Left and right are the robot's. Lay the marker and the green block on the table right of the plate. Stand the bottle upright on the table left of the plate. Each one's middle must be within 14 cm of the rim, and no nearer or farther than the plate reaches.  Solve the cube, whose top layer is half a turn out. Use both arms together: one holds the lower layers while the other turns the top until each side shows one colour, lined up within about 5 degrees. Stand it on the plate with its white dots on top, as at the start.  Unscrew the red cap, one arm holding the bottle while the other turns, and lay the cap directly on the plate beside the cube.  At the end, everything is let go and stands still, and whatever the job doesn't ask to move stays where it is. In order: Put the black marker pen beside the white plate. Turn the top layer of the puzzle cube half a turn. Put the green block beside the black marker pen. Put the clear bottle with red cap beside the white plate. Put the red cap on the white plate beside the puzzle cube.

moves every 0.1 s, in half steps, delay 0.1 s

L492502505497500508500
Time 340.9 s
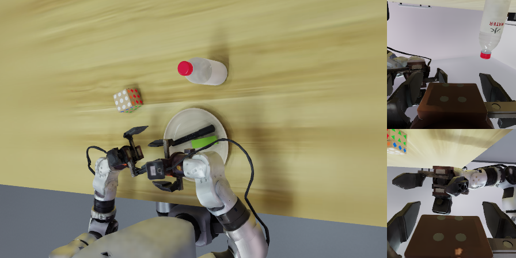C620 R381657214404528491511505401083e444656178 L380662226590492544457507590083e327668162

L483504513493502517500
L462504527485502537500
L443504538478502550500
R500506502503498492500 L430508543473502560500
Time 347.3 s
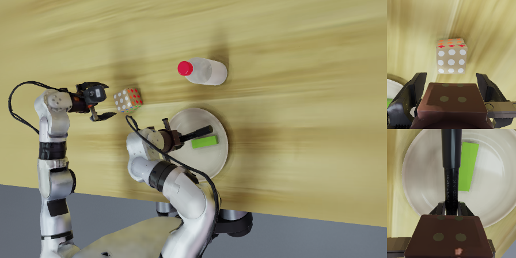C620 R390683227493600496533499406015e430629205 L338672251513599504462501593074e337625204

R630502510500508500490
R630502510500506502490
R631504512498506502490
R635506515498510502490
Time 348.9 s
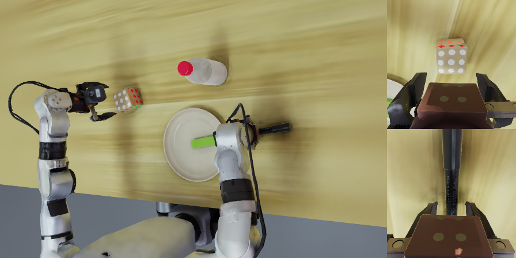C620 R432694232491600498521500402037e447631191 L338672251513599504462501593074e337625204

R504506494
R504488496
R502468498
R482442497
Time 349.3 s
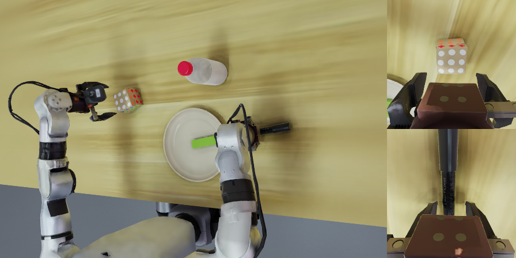C620 R433694231492600497521499402037e447631191 L338672251513599504462501593074e337625204

R458426495
R411442483502498504500
R376466474500496504500
R356488469
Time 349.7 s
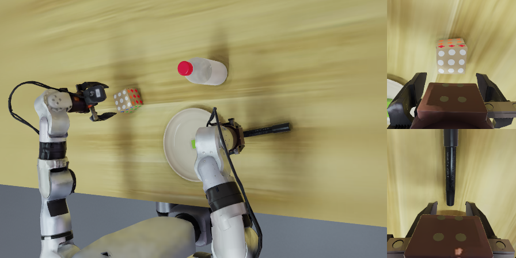C620 R421683229492600498523499403037e446627193 L338672251513599504462501593074e337625204

R356496471500498500500
R396504476
R433508483
R474504494
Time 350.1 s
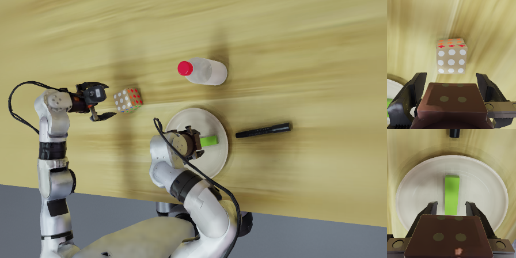C620 R400684225492600497525498403037e438629200 L338672251513599504462501593074e337625204

R486500497
R498496502
R496498500
R496498500
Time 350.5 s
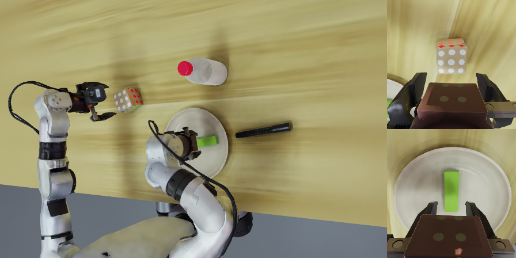C620 R399684225493600497524499403037e437630201 L338672251513599504462501593074e337625204

R496496500
R496496500
hold
hold
hold
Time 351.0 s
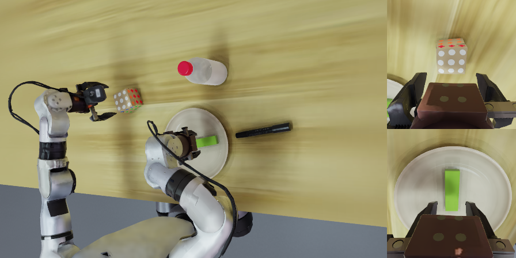C620 R399684225493600497524499403037e436630201 L338672251513599504462501593074e337625204

R498514500 L502510500
R500528500 L502520500
R502548500 L504540500
R504560502500504500500 L504554502
R504548504 L502554502
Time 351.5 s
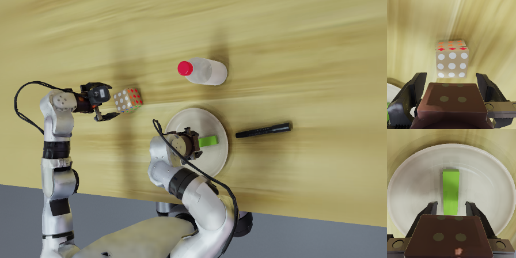C620 R398691224492600496524498403037e436633201 L338679251513599504462501592074e338627204

R506530506 L500546500504498500500
R506514504 L500526500
R506508502 L502510502
R506506500
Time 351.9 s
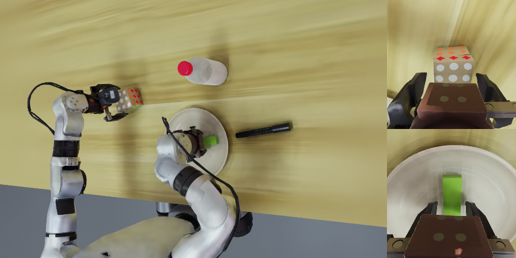C620 R398694224491600497523499403037e435636201 L338684251512599505461500592074e339630204

R504504500
R506504500
R506504500
R504504500
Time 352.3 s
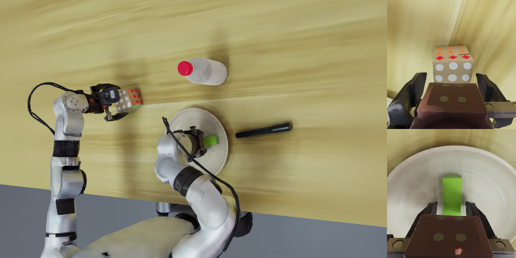C620 R398694224492600497523499403037e435636201 L338684251512599506461499592074e339630204

hold
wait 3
L500504498
L500508496
R500500500500500500472 L500506496500500500460
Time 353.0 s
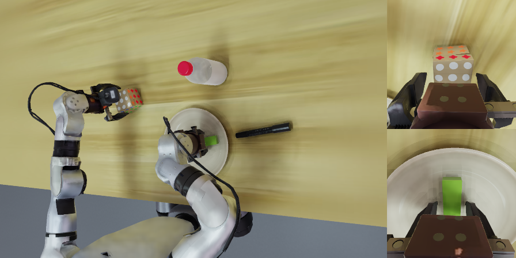C620 R398694224492600497523499403037e436636201 L339685251512599506461500592074e339630204

R500500500500500500472 L500504496500500500460
R500500500500500500484 L502500498500500500471
R500500500500498500488 L500500498500500500478
R500500500500500500488 L500500498500500500477
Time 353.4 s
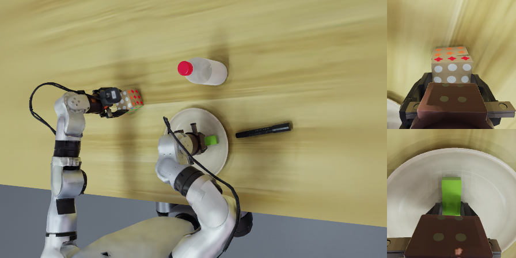C620 R398694224492600497523499403022e436636201 L339685251512599506462500592054e338631204

R500500500500500500488 L500500498500500500477e506498500
R500488500 L502488496e492496499
R500478500 L503476492e457500491
R498456500 L509452485e445494488
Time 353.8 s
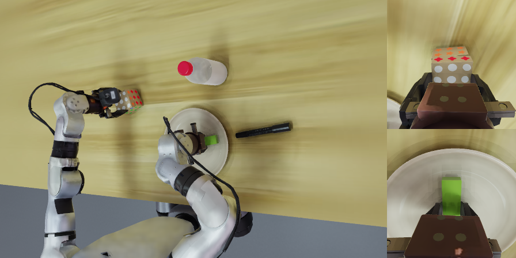C620 R399693225493600498523499403022e436635201 L338684250513599505461500592054e334631203

R494440498 L524436478
R494444498 L523436482
R494458496 L525450484
R494476496 L515470493
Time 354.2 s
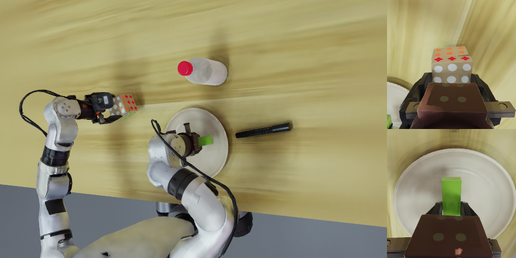C620 R399685225493600498523500403022e437631201 L341675246513599504462501592054e328629201

R494486498 L506482500
R496494500 L500490504
R496494500 L500490504
R496494500 L500492504
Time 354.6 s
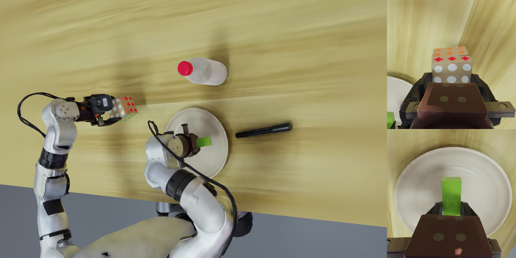C620 R399684225493600497523499403022e437630201 L342674246513599504462501592054e327628201

R496496500 L498492504
L500492504
L500494504
L502496502
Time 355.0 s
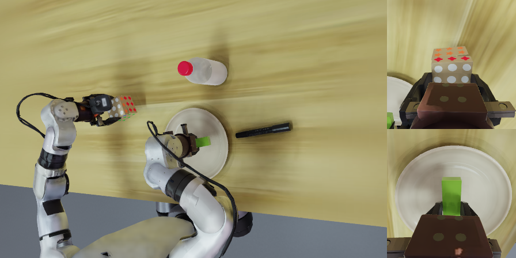C620 R398683225492600497523499403022e437630201 L342673246513599505462500592054e327628201

hold
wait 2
R517500493
R535500487
R574500472
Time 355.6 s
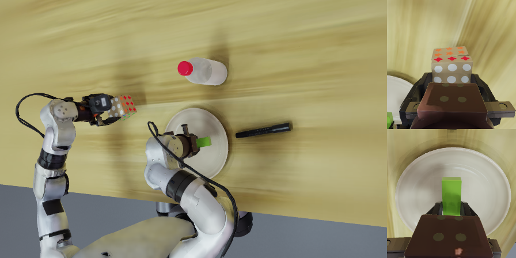C620 R401683224492600498522499402022e440628198 L342673246513599505462500592054e327628201

R600500458498500500490
R614504451
R612506449
R585526461 L512500495502504498490e494486498
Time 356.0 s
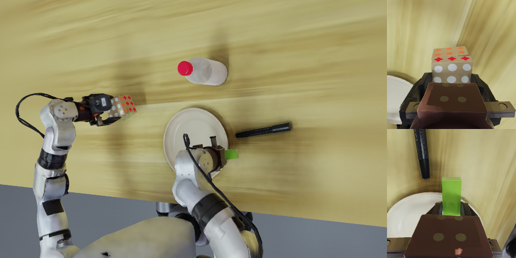C620 R420683217494600497519498402022e450625188 L342673246513599505462500592054e326628201

R554544472500494504490 L527498488504510496490e490486497
R523558488 L564500471505520490490
R519560491 L592502457505530488490
R510544497 L610498450509534485490
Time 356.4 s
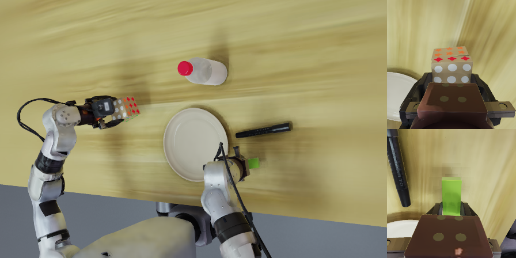C620 R428690213491600497522499402022e454624179 L348672244515598508469497595054e325627200

R512530495 L616496449511536483490
R510516495498502498524 L620494447512538481490
R509512493498502498524 L618492447512538481490
R509494493498502498517 L616492449511536483490
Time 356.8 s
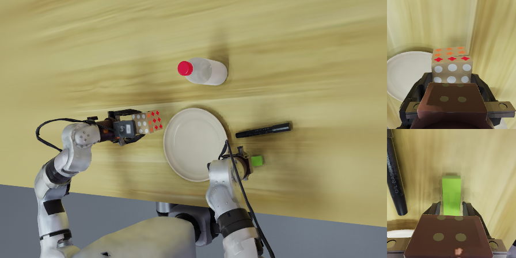C620 R428694214491600498522500402043e454626180 L371671235528595511493490599054e328630201

R509480491 L614494449509536483490
R502462494497502508500 L612494451509534483490
R492450497498504520500 L606494452509534483490
R482458501499504540529 L579496464507524487490
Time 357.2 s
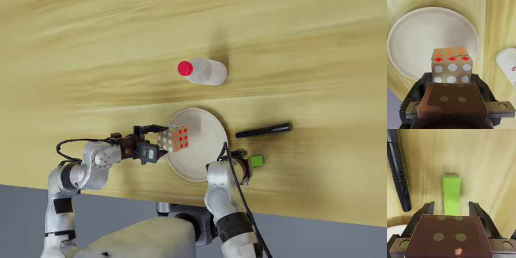C620 R429689214489599499521501402045e455624179 L389670227538592510512484598054e335633203

R473468506502508554529 L554498476505516490490
R469478510503510564516 L527500490502508494490
R469478516505510569500 L514502495
R471478518505510571500 L504502498
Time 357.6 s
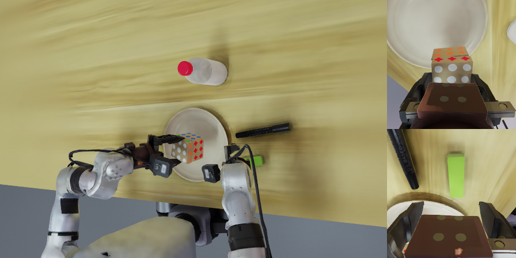C620 R424684214459591500516507402073e456622175 L397669223543590509521481596054e340634203

R473476518505512571500 L502504498
R475474518507512569500 L502502498
R477472518507512567500 L502502498
R478472520507512567500
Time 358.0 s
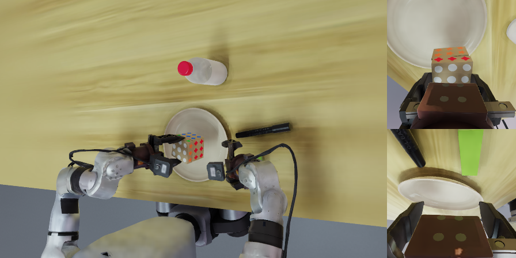C620 R417680217422563505505514401073e455630177 L397669223543590509521480596054e340634203

R480472521507514567500
R484474521507514565500
R490474519505516561500
R497482516505514544500
